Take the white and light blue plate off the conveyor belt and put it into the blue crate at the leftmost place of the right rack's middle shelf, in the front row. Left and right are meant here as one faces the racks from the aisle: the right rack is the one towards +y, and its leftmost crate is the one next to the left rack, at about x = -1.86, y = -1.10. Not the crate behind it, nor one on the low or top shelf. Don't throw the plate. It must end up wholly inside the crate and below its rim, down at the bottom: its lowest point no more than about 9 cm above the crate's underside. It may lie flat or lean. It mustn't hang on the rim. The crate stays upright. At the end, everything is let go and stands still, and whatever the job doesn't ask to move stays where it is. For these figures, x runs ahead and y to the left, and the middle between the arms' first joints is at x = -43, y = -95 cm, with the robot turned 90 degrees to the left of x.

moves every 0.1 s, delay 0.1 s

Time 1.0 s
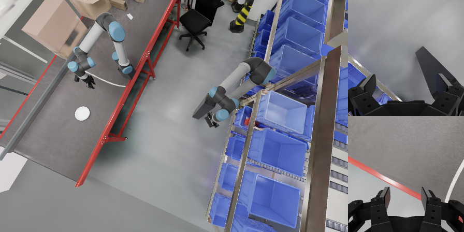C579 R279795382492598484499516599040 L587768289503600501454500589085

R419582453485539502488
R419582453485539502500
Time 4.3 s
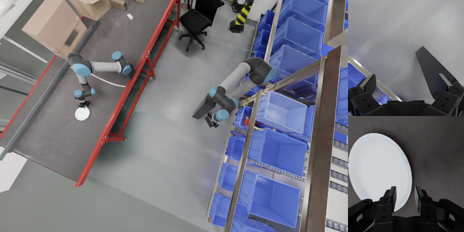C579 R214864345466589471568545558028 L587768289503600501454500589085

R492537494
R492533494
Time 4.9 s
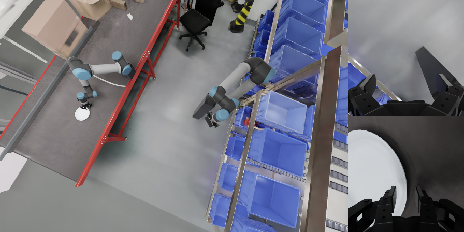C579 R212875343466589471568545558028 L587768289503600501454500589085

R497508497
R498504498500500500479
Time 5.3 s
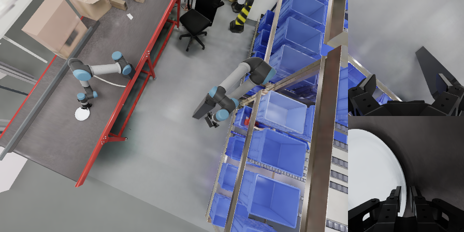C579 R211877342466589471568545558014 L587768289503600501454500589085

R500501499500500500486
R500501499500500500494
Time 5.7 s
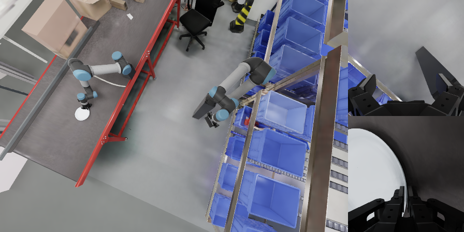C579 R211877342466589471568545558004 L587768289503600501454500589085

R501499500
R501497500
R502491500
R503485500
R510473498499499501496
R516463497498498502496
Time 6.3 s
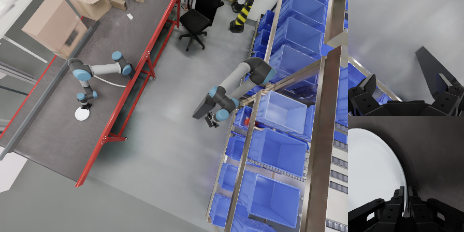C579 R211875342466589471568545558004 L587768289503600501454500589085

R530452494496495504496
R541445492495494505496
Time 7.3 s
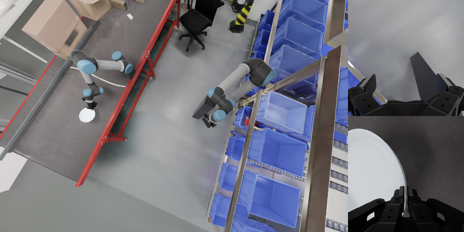C579 R253850334469584456549554568004 L577771289496600502442496582085

R626476478498476501496 L423524504504471513460
R627477478498476501496 L420525504505470513460
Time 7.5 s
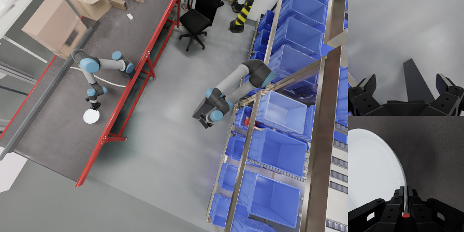C579 R268848331473584452543555572004 L568774290491600503434492574085

R628477478498475501496 L420525504505469513460
R628478478498475501496 L419525504505468514490
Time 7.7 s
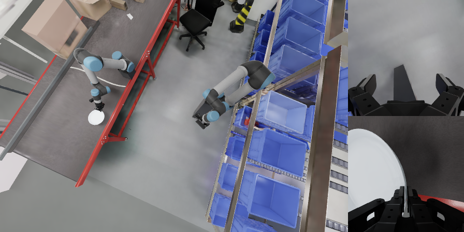C579 R283845328478583449535555576004 L558777290485599503425486565071

R628478478498475500496 L419525504505468514460
R628478478498475500496 L419525504505468514473
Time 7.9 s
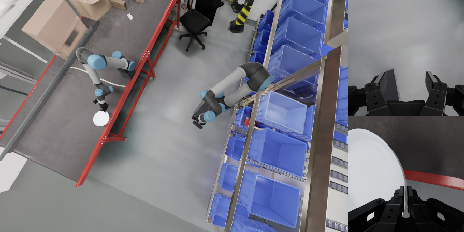C579 R298843325483583447527556578004 L549780290479598503418481554045

R628478478498475500496 L419525504505468514485
R629479479498475500496 L419525504505467514485
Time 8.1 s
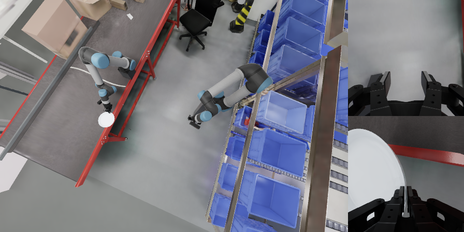C579 R313841322488583445519556580004 L539782291473596501413475542032

R629479479498475500496 L419525505505467514500
R629479479498475500496 L419525505505467515500
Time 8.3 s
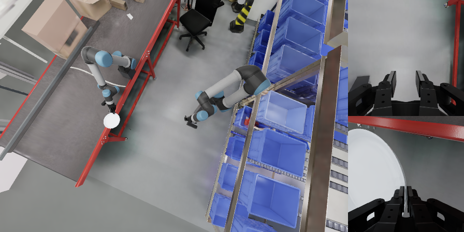C579 R328839319494582444511557582004 L529785291467595499410469529030

R629478479498475500496 L420525504505468515500
R629478478498475500496 L420525504504468514500
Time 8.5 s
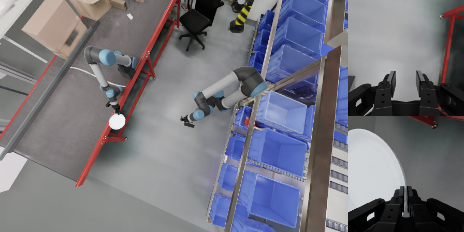C579 R344837317500582443502557582004 L520788292462592496408463516030

R629477478498475500496 L420526504504468514500
R629477478497475500496 L420526504504469514500
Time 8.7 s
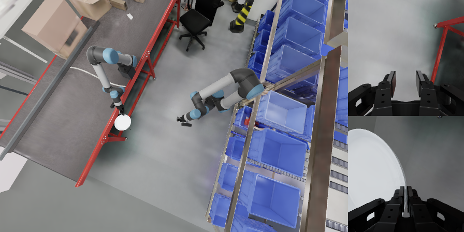C579 R359835314506582443494558582004 L510791292457590492410457503030

R629478479498475500496 L421526503504470513500
R629479479498475500496 L422526503504472513500
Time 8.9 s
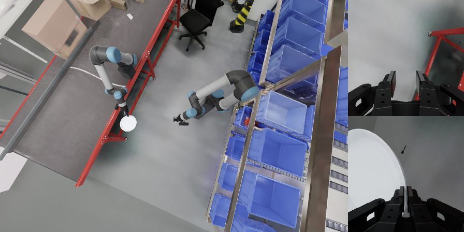C579 R374832311512581443485558580004 L501795292454588488412453491030

R629480480498476500496 L427526501504476511500
R629480480498476500496 L431526499503480509500
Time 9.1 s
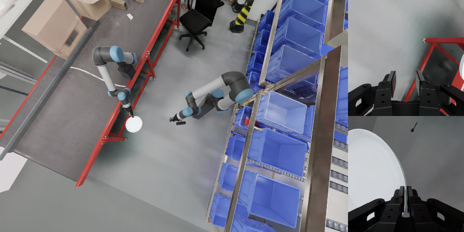C579 R389830308517581444477559578004 L492798293451586484417449480030

R625481481498477500496 L439526497502486507500
R621482482499478500496 L445526495501490505500
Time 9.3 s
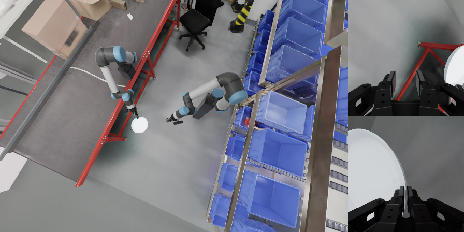C579 R404828305523580445470559575004 L484801292450584481420446473030

R604484484499481500496 L455523495501494503500
R589487487499484500496 L464520495500497502500
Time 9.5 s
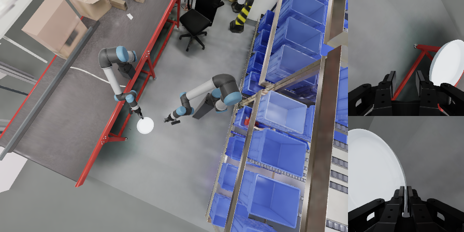C579 R418826303527580447463560571004 L478804292449583479422445470030

R565490491499488500496 L474515496
R545493494499492500496 L482510497
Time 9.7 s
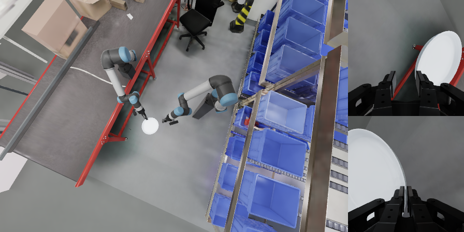C579 R428824301531580448459560569004 L474806291449583479423445469030

R527495497500495500496 L489506498
R516497499500497500496 L493503499
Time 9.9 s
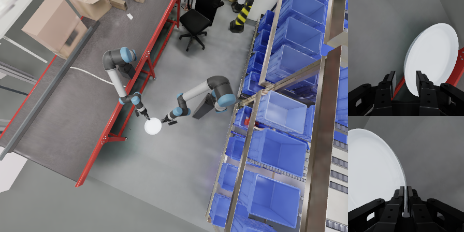C579 R433824300532580449457560567004 L472808291449583479423444469030

R509498500 L495501500
R505498500 L496500500
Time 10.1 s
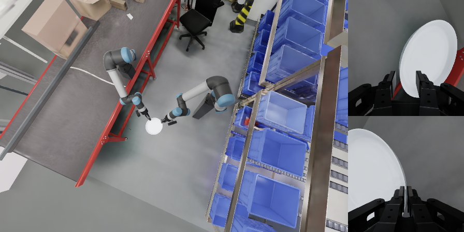C579 R434823300532580450456560567004 L472808291449583479423444469030

R503499500 L497499500
R502499500 L497499500
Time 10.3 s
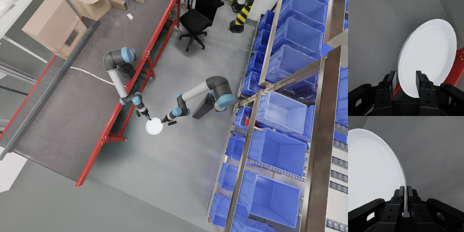C579 R435823300532580450456560567004 L471808291449583479423444469030

hold
hold
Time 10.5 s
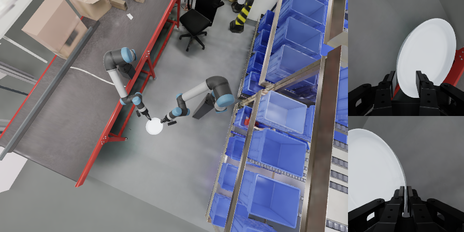C579 R435823300533580450456560567004 L471808291448583478423444469030

hold
hold
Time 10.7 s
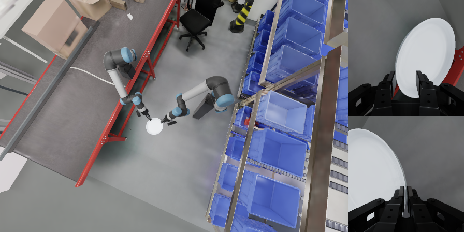C579 R435823300533580450456560567004 L471808291448583478423444469030

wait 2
L501502500
L501503501499500499500
L500509501497500497500
L500515501495500496500
L498523501493500495500
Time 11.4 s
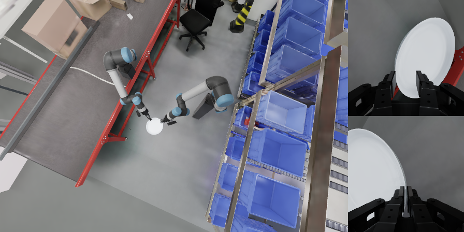C579 R435823300533580450456560567004 L470809291449583477423444469030

L497528501492500494500
L496530499493500494500
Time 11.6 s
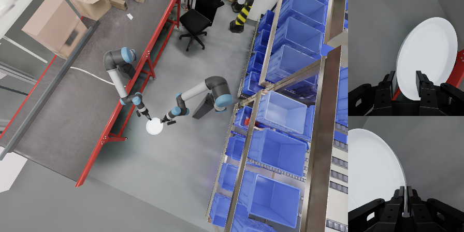C579 R435823300533580450456560567004 L470811291451583475422445471030

L495529498494500495500
L495525497496500497484
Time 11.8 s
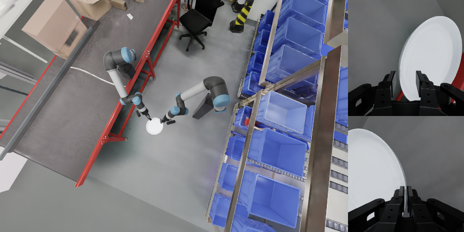C579 R435823300533580450456560567004 L469815291453584472420446473030

L495521496498500498484
L496515497499500499484
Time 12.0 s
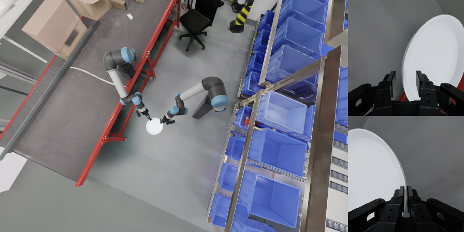C579 R435823300533580450456560567004 L469818290454584471420446473030

L497511497
L498507498500500500484
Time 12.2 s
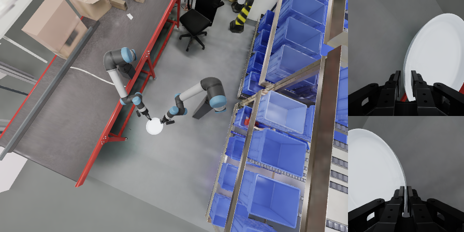C579 R435823300533580450456560567004 L468820290454584471420447473014

L499504498500500500486
L500502498500500500486
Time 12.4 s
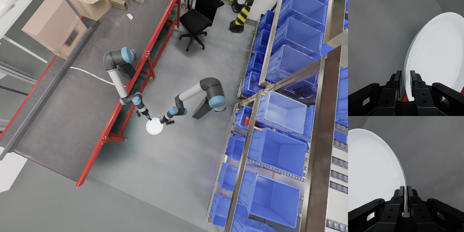C579 R435823300533580450456560567004 L468820290454584471420447474014

L500501498500500500486
L500500499500500500494
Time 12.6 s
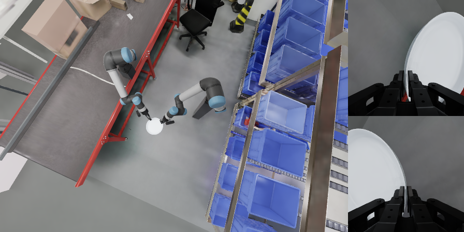C579 R435823300533580450456560567004 L468820290454584471420447474006

L500500499500500500494
R500500500500500500540 L501500499500500500494
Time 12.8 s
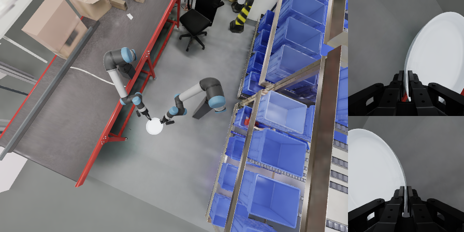C579 R435823300533580450456560567004 L468820290454584471420447474006

R500500500500500500540
R499496502500500500540
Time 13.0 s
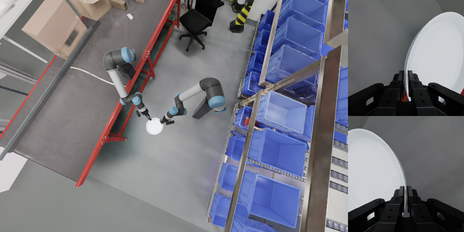C579 R435823300533580450456560567004 L468820290454584471420447474006

R497493504500500500540
R493483511500500500540
